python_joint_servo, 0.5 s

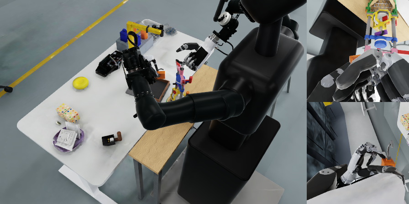R joints 114 -32 -8 123 138 -20 25, 321 48 392, 77 64 0, -18 22 -96, 35, tips -15 116 192, -16 177 201, -26 128 150, -48 134 143, -69 139 137. L joints -87 55 -10 -91 72 -44 -15, 350 142 335, -58 -47 -66, 71 -70 -13, 26, tips 58 132 192, 60 181 201, 60 135 146, 80 139 136, 101 145 128. Camera -145 775 1143, 40 -48 -78, -77 -64 0
right.servo_j([1.998, -0.564, -0.134, 2.142, 2.411, -0.344, 0.435])
right.gripper.move(0.035)
right.move_thumb(-0.015, 0.116, 0.192)
right.move_index(-0.016, 0.177, 0.201)
right.move_middle(-0.026, 0.128, 0.150)
right.move_ring(-0.048, 0.134, 0.143)
right.move_little(-0.069, 0.139, 0.137)
left.servo_j([-1.513, 0.965, -0.175, -1.581, 1.256, -0.761, -0.269])
left.gripper.move(0.026)
left.move_thumb(0.058, 0.132, 0.192)
left.move_index(0.060, 0.181, 0.201)
left.move_middle(0.060, 0.135, 0.146)
left.move_ring(0.080, 0.139, 0.136)
left.move_little(0.101, 0.145, 0.128)

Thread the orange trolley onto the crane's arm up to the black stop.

right.servo_j([1.952, -0.428, -0.141, 2.093, 2.416, -0.257, 0.478])
right.gripper.move(0.040)
right.move_thumb(-0.015, 0.117, 0.192)
left.gripper.move(0.000)
